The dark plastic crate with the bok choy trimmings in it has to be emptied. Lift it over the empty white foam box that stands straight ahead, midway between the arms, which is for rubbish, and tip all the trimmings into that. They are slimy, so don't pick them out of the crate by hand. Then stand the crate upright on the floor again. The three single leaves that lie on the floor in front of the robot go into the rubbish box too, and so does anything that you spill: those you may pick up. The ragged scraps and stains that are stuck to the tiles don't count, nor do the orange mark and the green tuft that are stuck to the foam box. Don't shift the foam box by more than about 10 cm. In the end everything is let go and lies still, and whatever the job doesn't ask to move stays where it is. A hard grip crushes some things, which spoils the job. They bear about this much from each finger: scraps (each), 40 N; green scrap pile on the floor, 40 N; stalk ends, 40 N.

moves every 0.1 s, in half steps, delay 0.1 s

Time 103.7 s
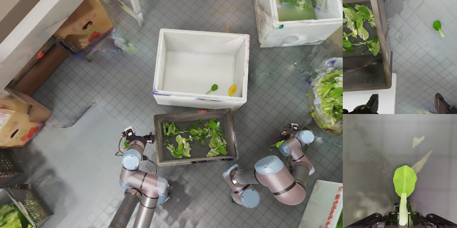C580 R670925277500600501424500565013 L437823280500588547400499501088

R498476500
R498450500
R481402514
R469356530498502500490
R442328551496502498490
R422310568
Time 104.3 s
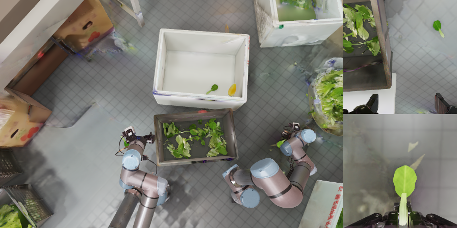C580 R667914279500600500424500565013 L437823280500588547400499501088

R401306582496504496490
R388308591496506496490
R377312600494506496490
R371316604494506496490
R366322609494506496490
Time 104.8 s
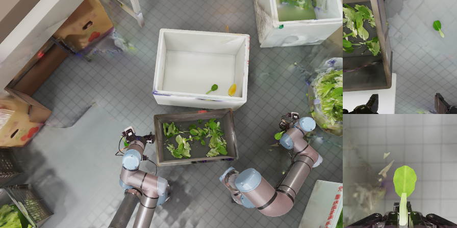C580 R652886292501600497426503567013 L437823280500588547400499501088

R362326611494506496490
R358334615496508496490
R354340618496508496490
R349348622494508496490
R345354624494508496490
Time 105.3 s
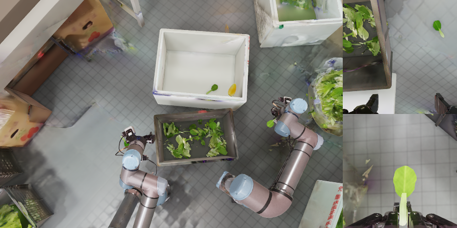C580 R634863308503600495428506569013 L437823280500588547400499501088

R341362627494508496490
R337370629494508496490
R328386632496508496490
R324398634497508494490
R316420637497510494490
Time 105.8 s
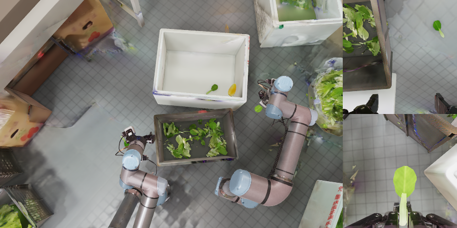C580 R610843327505600492431509572013 L437823280500588547400499501088

R312438639497510494490
R304466636497510494490
R300490632497510494490
R297526620499508494490
R296556608499508492490
